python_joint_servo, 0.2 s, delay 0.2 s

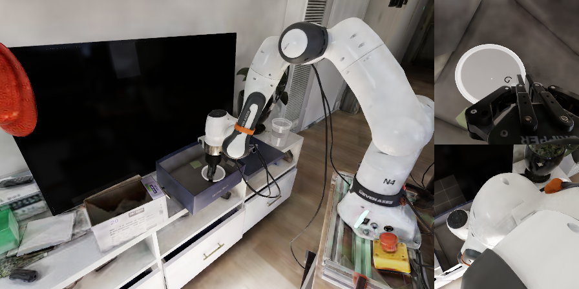R joints -14 48 8 -116 -32 167 2, 576 -19 31, 8 -1 -100, -35 94 -4, 9. Camera 156 681 736, 41 -74 -53, -86 -50 3
arm.servo_j([-0.249, 0.830, 0.146, -2.016, -0.561, 2.923, 0.034])
arm.gripper.move(0.009)

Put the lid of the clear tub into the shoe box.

arm.servo_j([-0.209, 0.853, 0.109, -1.993, -0.591, 2.948, 0.078])
arm.gripper.move(0.000)
